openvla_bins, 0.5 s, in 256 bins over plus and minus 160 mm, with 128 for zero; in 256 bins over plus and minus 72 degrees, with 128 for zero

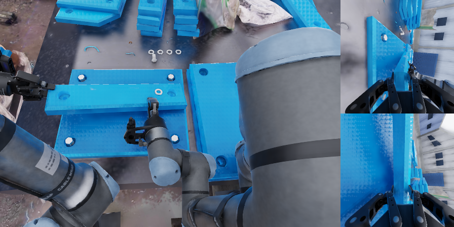R -75 -32 737, -20 -60 77, 11 -80 -59, 46. L -416 -80 688, 91 12 40, 40 -49 -78, 43. Camera 753, 5 -42 -91

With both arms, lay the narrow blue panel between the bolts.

128 128 128 128 128 128 39 128 128 128 128 128 128 12
